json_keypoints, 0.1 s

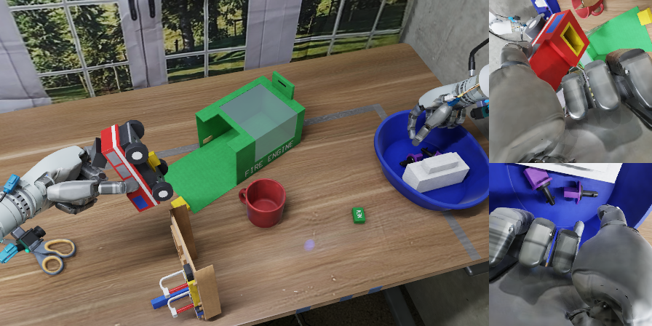R 560 -511 86, -33 29 -90, -81 40 42, 28, tips -58 -142 233, -53 -179 234, -23 -143 136, -2 -144 133, 17 -151 126. L 462 124 307, -27 -87 -42, 90 -7 -44, 46, tips -80 138 220, -88 205 222, -45 148 126, -24 150 123, -4 157 116. Camera 39 67 852, 59 -17 -79, -28 -96 0
{"right": {"points": [599.5, -546.0, 194.3, 579.7, -521.0, 76.2, 540.9, -501.7, 96.5], "thumb": [-57.7, -142.3, 233.1], "index": [-52.9, -178.6, 234.1], "middle": [-23.1, -142.5, 136.3], "ring": [-2.1, -144.0, 133.0], "little": [17.2, -150.7, 125.6]}, "left": {"points": [494.8, 227.7, 357.4, 491.7, 121.6, 292.6, 432.7, 126.0, 321.5], "thumb": [-79.6, 138.5, 220.3], "index": [-87.7, 204.9, 221.8], "middle": [-45.0, 148.2, 125.8], "ring": [-23.9, 150.2, 123.2], "little": [-4.4, 157.1, 116.0]}}

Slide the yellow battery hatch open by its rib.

{"right": {"points": [599.2, -519.5, 216.9, 582.2, -487.9, 99.7, 541.1, -469.4, 121.3], "thumb": [-57.6, -142.5, 233.1], "index": [-52.8, -178.4, 234.0]}, "left": {"points": [494.5, 227.7, 357.4, 473.2, 122.9, 301.6, 450.9, 124.5, 312.5], "thumb": [-79.6, 138.4, 220.4], "index": [-87.5, 204.5, 221.9], "ring": [-23.9, 150.3, 123.1]}}
